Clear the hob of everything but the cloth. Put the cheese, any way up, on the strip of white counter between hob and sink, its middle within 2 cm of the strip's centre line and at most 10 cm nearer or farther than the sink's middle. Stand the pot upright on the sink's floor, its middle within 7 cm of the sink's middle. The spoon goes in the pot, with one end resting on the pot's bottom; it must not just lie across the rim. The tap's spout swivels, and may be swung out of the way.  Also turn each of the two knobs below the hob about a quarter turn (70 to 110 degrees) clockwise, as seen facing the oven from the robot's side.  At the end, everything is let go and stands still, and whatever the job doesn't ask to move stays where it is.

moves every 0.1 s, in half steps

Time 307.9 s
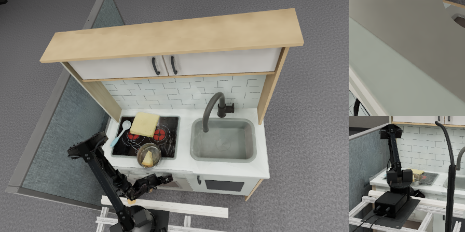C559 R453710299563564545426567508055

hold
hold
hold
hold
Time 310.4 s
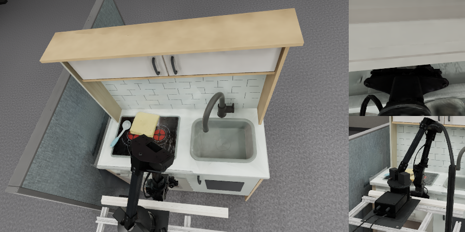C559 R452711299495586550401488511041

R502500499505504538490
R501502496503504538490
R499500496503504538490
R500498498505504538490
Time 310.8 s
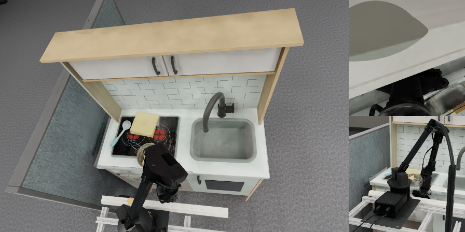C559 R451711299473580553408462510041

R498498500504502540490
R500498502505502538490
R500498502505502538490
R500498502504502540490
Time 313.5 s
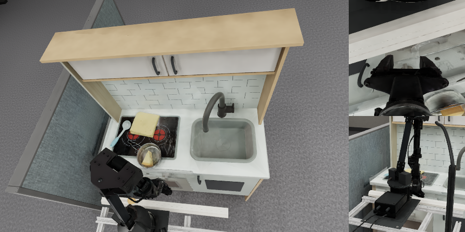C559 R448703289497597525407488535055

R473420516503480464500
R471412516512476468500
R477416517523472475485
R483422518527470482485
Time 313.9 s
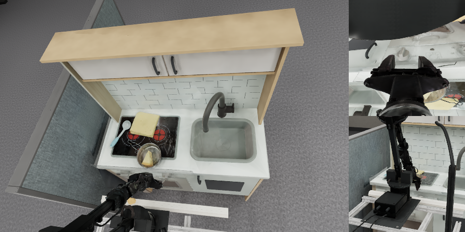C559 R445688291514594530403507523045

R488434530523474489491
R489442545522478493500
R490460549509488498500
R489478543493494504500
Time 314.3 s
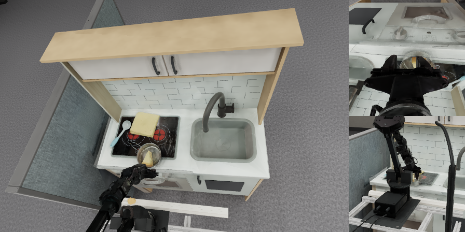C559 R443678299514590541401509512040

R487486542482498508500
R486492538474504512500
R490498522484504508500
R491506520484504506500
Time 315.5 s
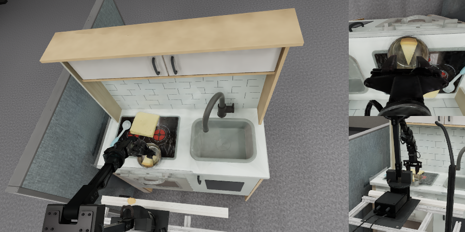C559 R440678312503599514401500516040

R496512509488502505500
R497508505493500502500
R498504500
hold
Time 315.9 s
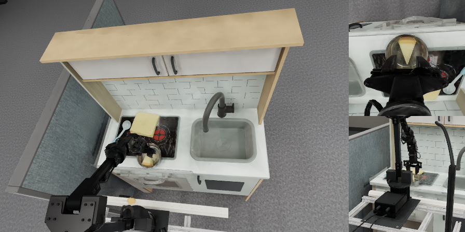C559 R439679314501599511401500516040

hold
hold
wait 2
R499522496
R498542493
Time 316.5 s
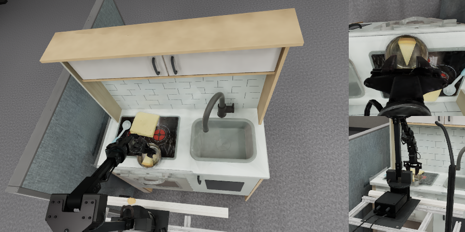C559 R439681313501599511401499516040

R498548493
R498546491
R497530495
R497518495
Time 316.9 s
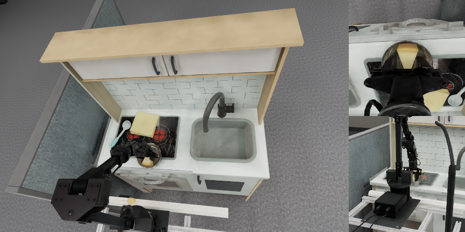C559 R439688313501599510401500516040

R499508498500502502494
R499504496500502502494
R500502498500500500488
R500502500500500498488
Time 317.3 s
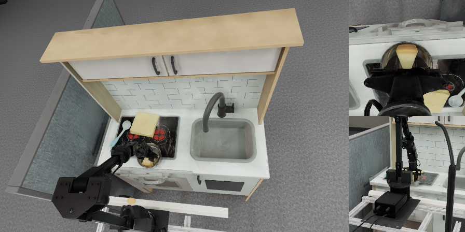C559 R439688313500600510401499517029

R500502500500498500488
R500502500500498500488
R500502500500500498488
R500502498500500500488
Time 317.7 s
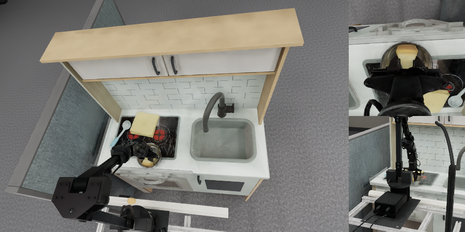C559 R439688313500600510401499516025

R500500500500500500494
R500500500500500500494
R500482506500500500494
R502460515500500500504
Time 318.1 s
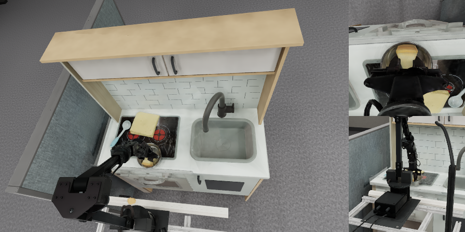C559 R439688312500600509401499516025

R503440511
R503426511
R502450507506500500500
R502476507506500500500
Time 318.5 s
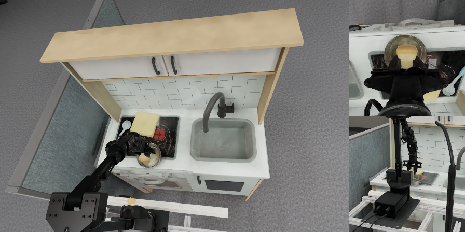C559 R439679314500600508401498516025

R503490503
R503492503
R502492500
R501492502
R501494502
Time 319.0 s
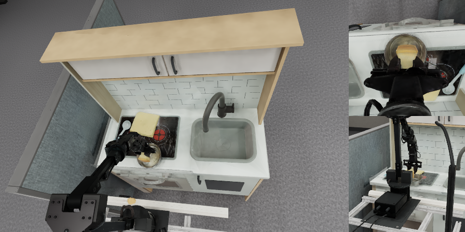C559 R439678314500600509401498516025

R502496500
hold
hold
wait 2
R522500518498502500500
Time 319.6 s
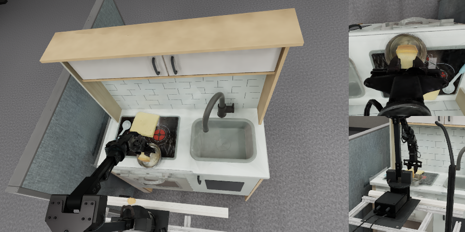C559 R439677315500600510401498516025

R543500535496504499500
R557502545496506499500
R562508542492504500500
R558508541494504500500
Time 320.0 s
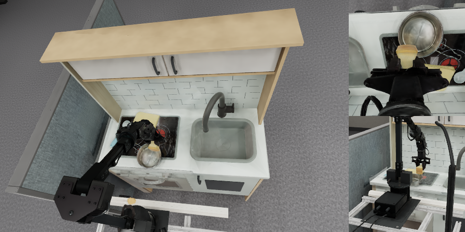C559 R449675324501600509401500516025

R558514541495506503500
R560518542495504503500
R560522540493504502500
R558524541493502502500
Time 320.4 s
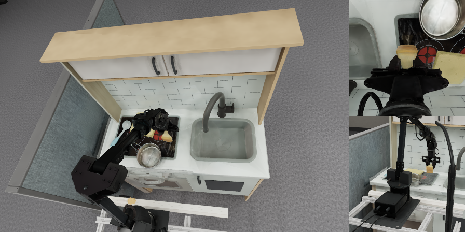C559 R461677333502600507401501515025

R554530540493500504500
R546532532491500504500
R535532525491502504500
R527532517493500504500
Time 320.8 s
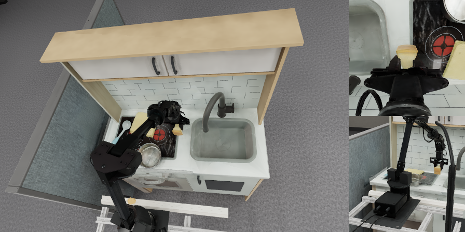C559 R470680340501600503401501514025

R523530516493498502500
R522528512493498502500
R518528511495498503500
R509522506
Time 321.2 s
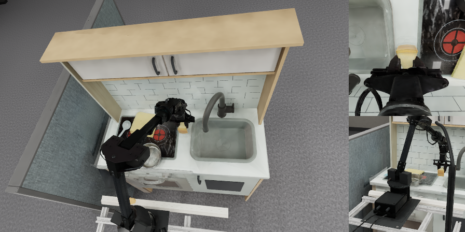C559 R474684343500600501401500512025

R502522499
R497524495
R497524497
R497520497
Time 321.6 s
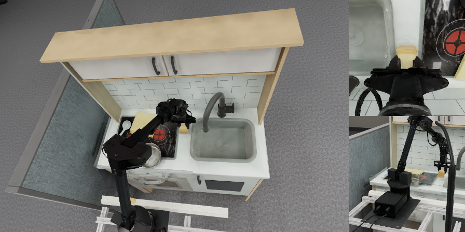C559 R474686343500600500401500512025

R497520495
R497522497
R495526497
R495522495
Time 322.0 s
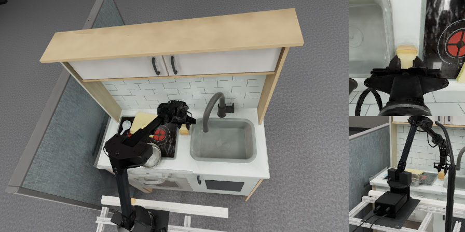C559 R474688343500600500401500512025

R495514495498500501515
R497510497498500501515
R497510497498500501510
R497512497
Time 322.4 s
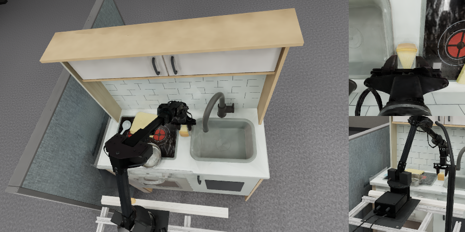C559 R474689342500600500401500512038

R496510499
R496506499
R498504500
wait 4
R500486502
R501470502500502500500
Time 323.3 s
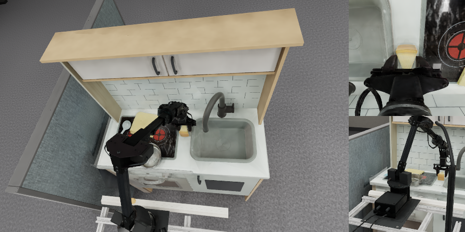C559 R474690342500600499401500512039

R503458503
R505450505
R487442486505492497500
R469440468505486497500
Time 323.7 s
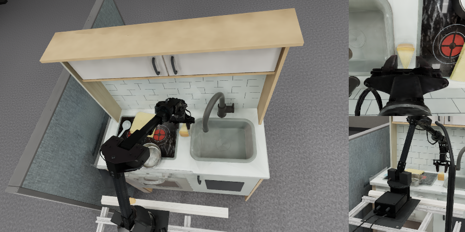C559 R473682340499600499401499510039

R452450461506476500500
R445466466506470500500
R442482469507464498500
R446490476509460498500
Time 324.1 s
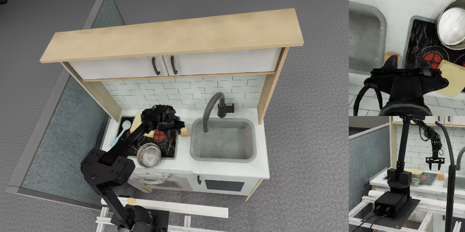C559 R464678332500600500401500488039

R452496478506460500494
R455500481506462500494
R459500482507462498488
R461500482507460498488
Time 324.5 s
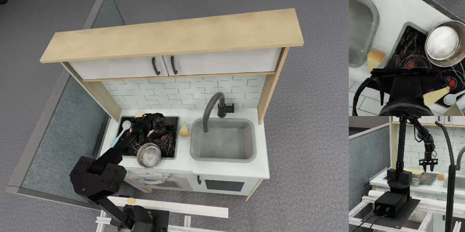C559 R456679328501600503408502460027

R476496490504478499492
R477496492504482499500
R478498488504476499500
R476496490506476500500
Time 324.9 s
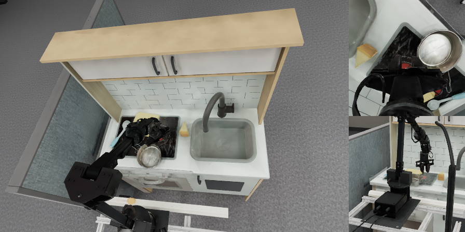C559 R452680325501600505416504446023

R483496496504488499500
R486496497504490499500
R485498494504488499500
R485498494504488499500
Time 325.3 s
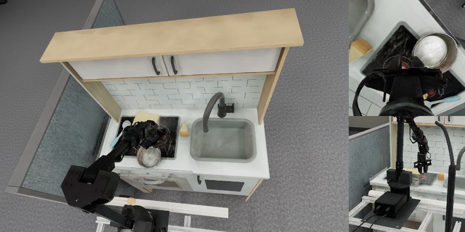C559 R450680324501600507420505440023

R484496496504488499500
R485498494502488500500
R488496497502492500500
R494494500
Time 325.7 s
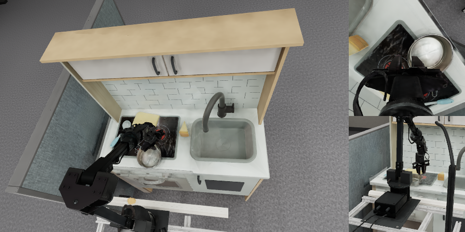C559 R448681323501600507425506434023

R496494501
R496494501
R496496501
R496496501
R498496501
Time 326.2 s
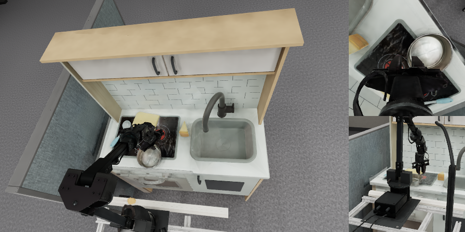C559 R448681323501600508425506434023

hold
hold
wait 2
R498518500
R498536500
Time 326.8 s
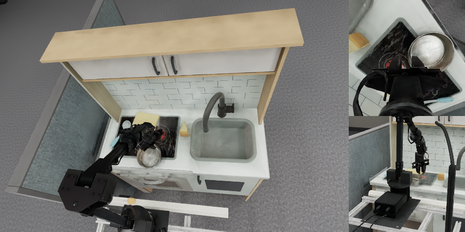C559 R448681324501599511425508434023

R497546495
R500548494
R499532496
R499520496
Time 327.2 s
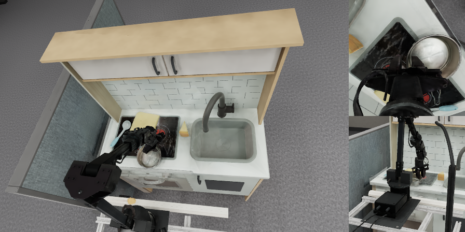C559 R448687323501599511425508434023

R499514496
R499510498498500500477
R499506498498500500477
R499506496498500501490
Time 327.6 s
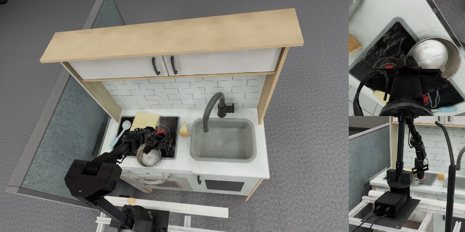C559 R448688323501599510426508433006

R501506496498500501495
R500506498498502500495
R500506498498502500495
R500494498
R501480502
R503468503
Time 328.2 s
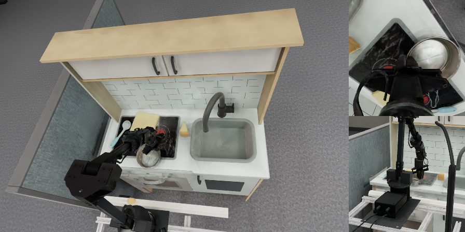C559 R447688323501600509425506434006

R505458503
R505466505
R504480507
R503488505
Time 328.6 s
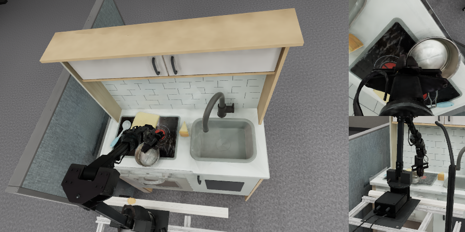C559 R447685323500600508426505433005

R505488505
R505490503
R505490503
R503492503
R501496502
